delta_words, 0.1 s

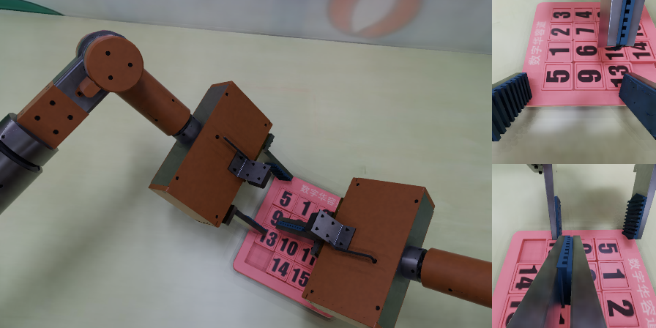R 66 510 110, -69 63 36, 46 -1 89, 0. L 40 530 155, 63 71 -31, -44 0 -90, 79. Camera 556, 1 93 37, 100 -1 0

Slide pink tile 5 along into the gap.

R left 1 down 4 away 13 tipright 1 L right 0 tipaway 0 close 1
